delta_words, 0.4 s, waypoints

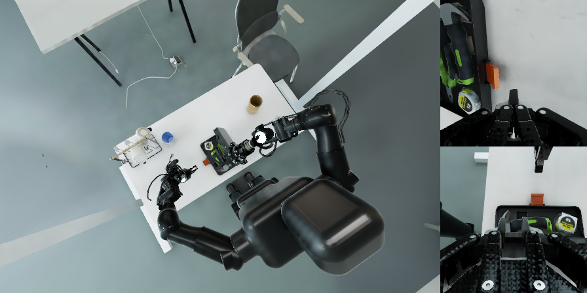R 51 960 71, -54 77 -34, -54 -1 84, 24. L -160 1105 21, 38 88 30, -74 48 -47, 0. Camera 1180, -1 99 15, 100 1 0

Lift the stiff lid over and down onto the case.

R left 30 down 24 near 20 tipaway 0 close 16 L right 0 tipaway 0
